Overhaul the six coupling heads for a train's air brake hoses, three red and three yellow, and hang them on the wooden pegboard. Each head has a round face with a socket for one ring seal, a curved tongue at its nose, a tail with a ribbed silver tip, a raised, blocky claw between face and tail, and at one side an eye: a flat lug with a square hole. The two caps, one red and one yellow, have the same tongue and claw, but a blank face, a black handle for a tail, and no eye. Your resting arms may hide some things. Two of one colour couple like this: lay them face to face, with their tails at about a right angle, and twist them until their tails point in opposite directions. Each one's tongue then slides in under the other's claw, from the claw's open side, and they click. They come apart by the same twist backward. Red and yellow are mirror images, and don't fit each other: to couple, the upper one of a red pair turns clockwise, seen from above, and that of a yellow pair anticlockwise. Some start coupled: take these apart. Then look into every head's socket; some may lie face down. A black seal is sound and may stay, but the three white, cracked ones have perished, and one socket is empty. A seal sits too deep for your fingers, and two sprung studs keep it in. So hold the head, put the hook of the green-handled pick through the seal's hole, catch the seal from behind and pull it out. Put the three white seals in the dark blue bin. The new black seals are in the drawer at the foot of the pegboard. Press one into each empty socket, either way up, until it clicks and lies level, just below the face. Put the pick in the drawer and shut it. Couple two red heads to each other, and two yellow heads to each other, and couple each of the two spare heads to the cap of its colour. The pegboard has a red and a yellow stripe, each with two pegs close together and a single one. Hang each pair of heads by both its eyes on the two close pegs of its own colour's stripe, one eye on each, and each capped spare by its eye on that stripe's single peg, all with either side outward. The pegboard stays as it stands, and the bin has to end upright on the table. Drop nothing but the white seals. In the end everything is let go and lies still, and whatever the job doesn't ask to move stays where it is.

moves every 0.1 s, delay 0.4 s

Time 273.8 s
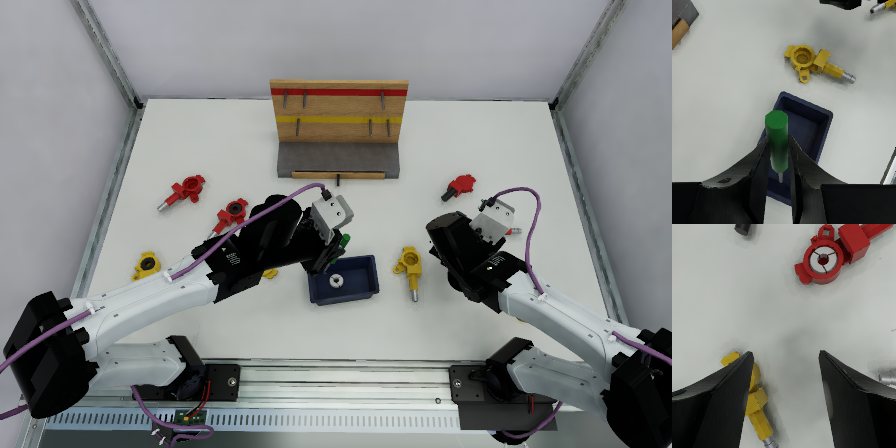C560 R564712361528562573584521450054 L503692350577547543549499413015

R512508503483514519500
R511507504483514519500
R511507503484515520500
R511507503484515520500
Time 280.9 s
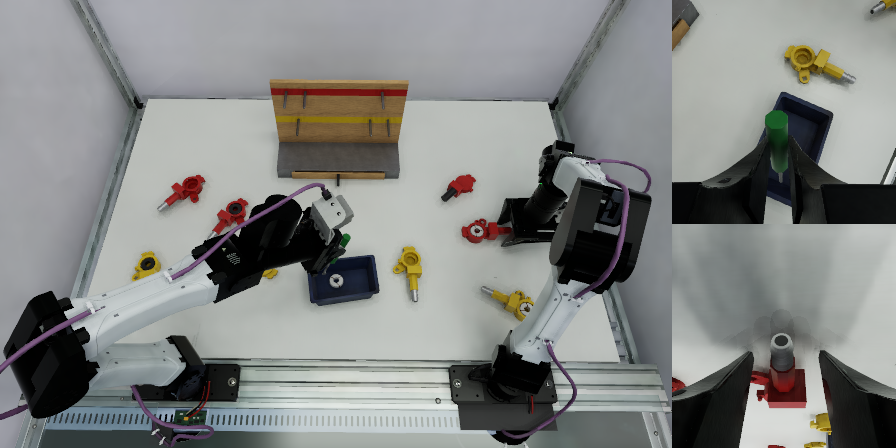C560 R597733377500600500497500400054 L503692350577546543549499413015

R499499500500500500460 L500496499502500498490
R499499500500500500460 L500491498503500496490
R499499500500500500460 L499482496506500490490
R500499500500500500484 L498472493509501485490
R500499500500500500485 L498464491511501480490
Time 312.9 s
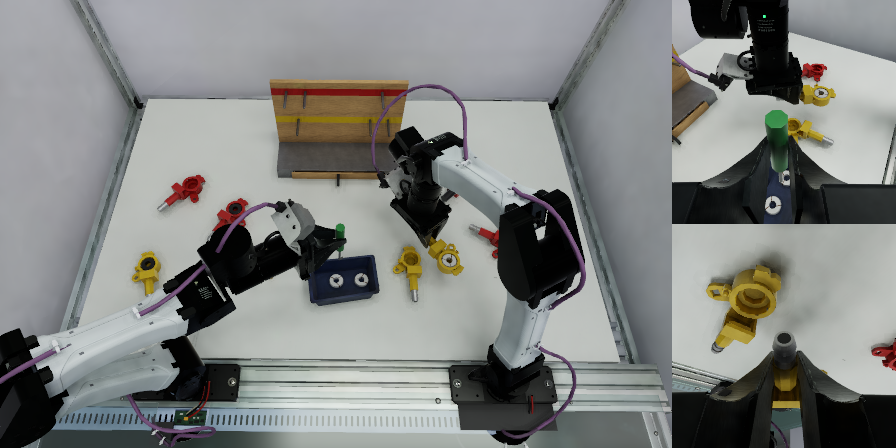C560 R546716365500600499581500559017 L502672346588503548548500412015

R458491499498523500490
R457491496498524500490
R456492494498524500490
R457492492498524500490
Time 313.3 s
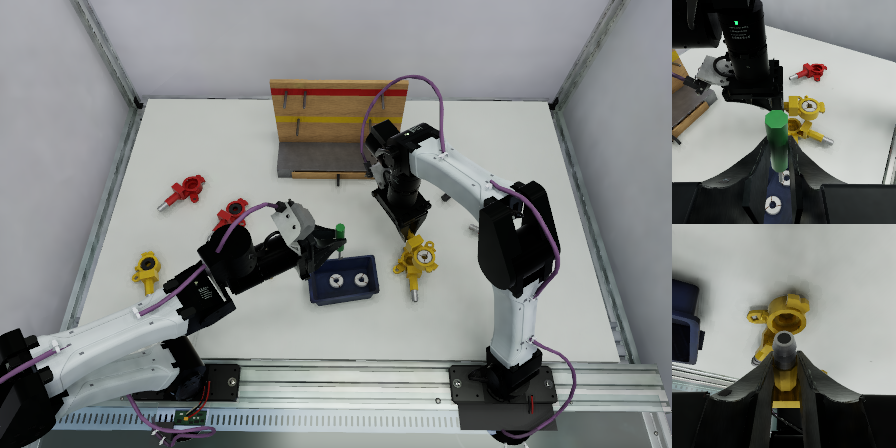C560 R533715368500600499589500545017 L502672346588503548548500412015

R458493490498523500490 L500503501
R462494490498522500490 L500505500
R467494491499520501490 L500506500
R472493492499518501490 L501504500
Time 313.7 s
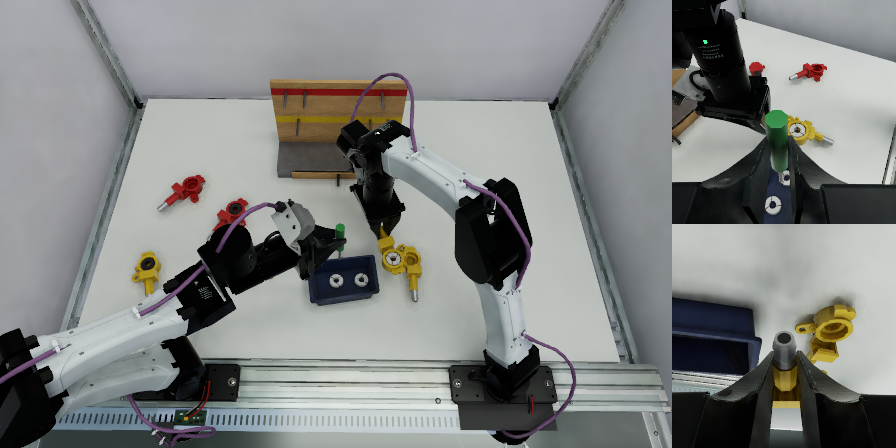C560 R520715367501600498596499528017 L502672346588503548548500412015

R480492494499514501490 L501501501
R483492496499512501490 L501502501
R486493497499510501490 L501505501
R486493496499509501490 L501507501
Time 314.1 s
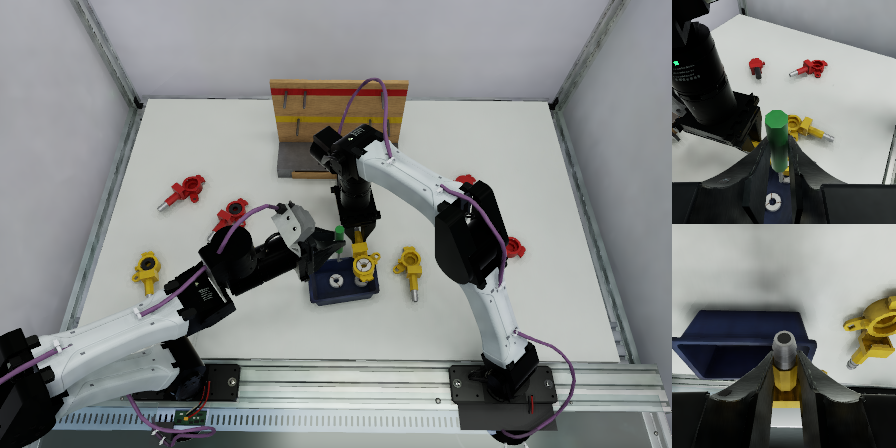C560 R509716365501600497599499512017 L502674346587504548548499412015

R487493496499508501490 L502507501
R488493496499507501490 L502505501
R491492498499505502490 L502505501
R494492499499504502490 L502506501
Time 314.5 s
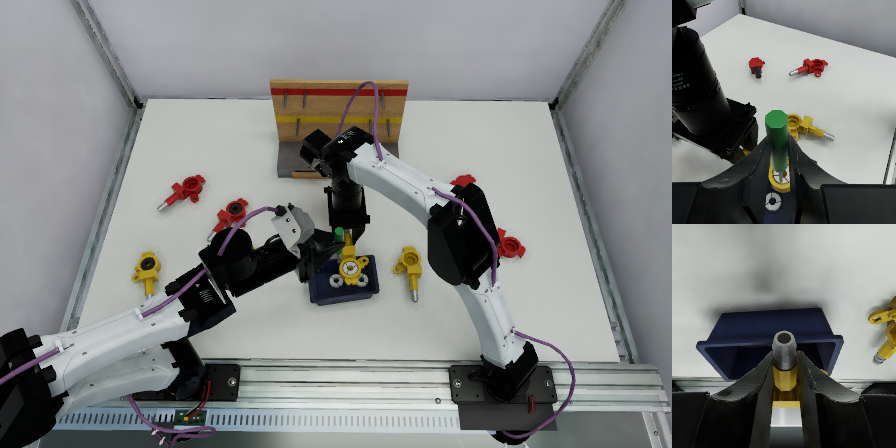C560 R505716364502600497600499504017 L502676345587503548548499412015

R496492499499503502490 L502506501
R497492500499503501490 L502504501
R497492500 L502501501
R497492500 L502499501
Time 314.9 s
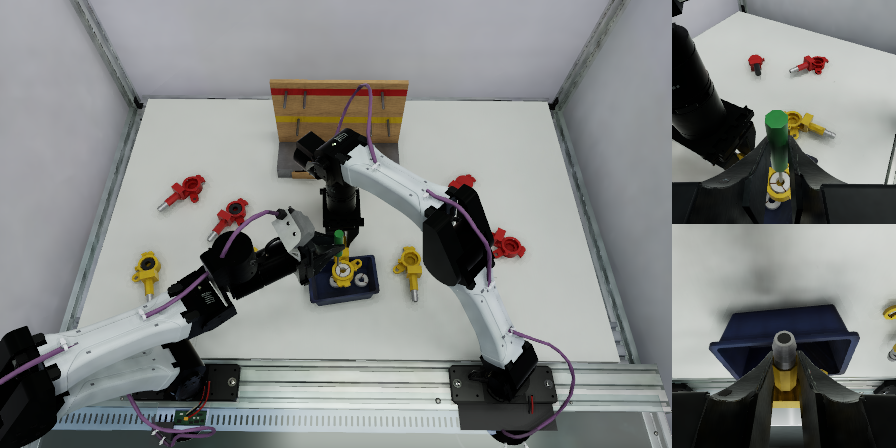C560 R503716363502600497600498501017 L502677345587503548548500412015

R498493499 L502499501
R500496499
R500498499
hold
